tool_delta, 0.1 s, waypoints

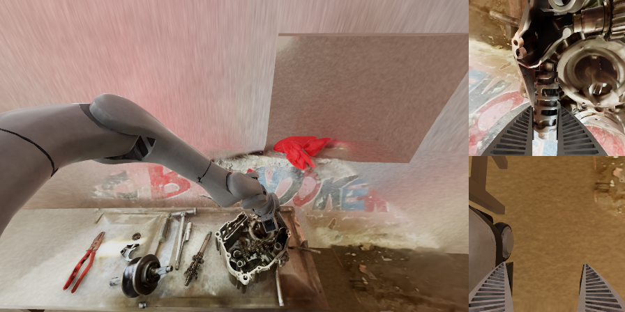R 434 841 108, 0 99 14, 100 0 -1, 119. L 162 603 498, 35 81 47, -91 42 -5, 40. Base. Camera 721, 0 54 84, 100 0 0

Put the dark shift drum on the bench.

R500501500500500500500 L491487474500499500490 B500500500
